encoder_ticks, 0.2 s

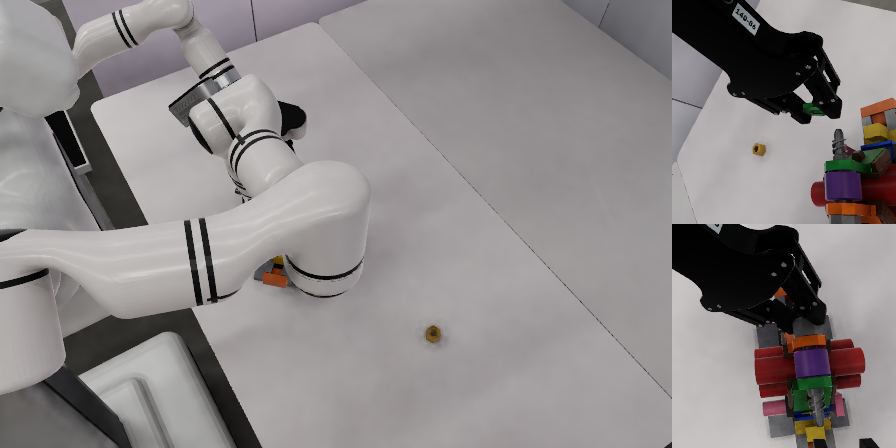R joints 75 83 -144 -104 70 72 54, 305 -42 173, 18 16 -97, 63 -78 -1, 27. L joints -26 -110 86 82 111 79 -48, 368 44 163, 20 -72 -66, -50 51 -70, 22. Camera 115 -540 935, 29 50 -82, 86 -51 0
2905,2992,410,862,2842,2870,2659,27,1751,796,3027,2977,3314,2945,1499,22

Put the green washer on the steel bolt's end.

2906,3004,401,868,2827,2857,2639,15,1751,796,3027,2977,3314,2945,1499,9
